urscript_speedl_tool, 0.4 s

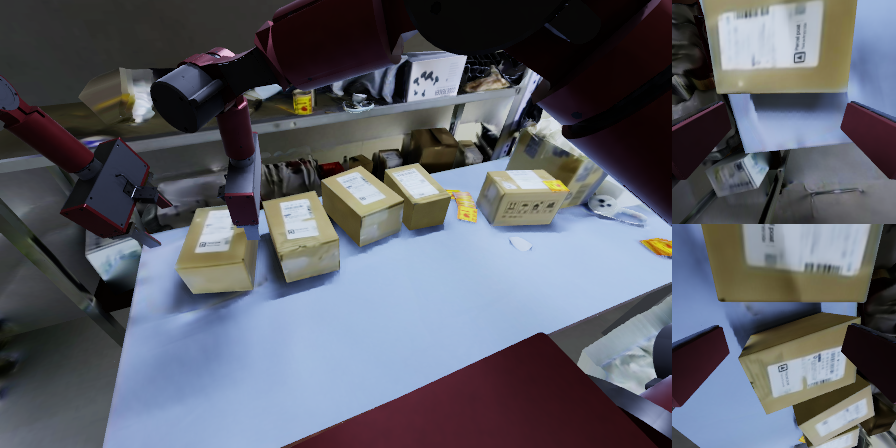R -169 385 459, -9 98 19, -12 -20 97, 92. L -358 385 439, 23 94 23, 11 21 -97, 91. Base. Head -22 42. Camera 556, 0 66 75, 100 0 0

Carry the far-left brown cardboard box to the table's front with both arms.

speedl(in_tool([0.010, 0.017, 0.056, -0.01, -0.01, 0.02]), a=5) # right
rq_move(1) # right
speedl(in_tool([-0.017, -0.007, 0.050, 0.00, 0.00, -0.01]), a=5) # left
rq_move(1) # left
set_base([0.000, 0.000, 0.000])
set_head([0.00, 0.00])
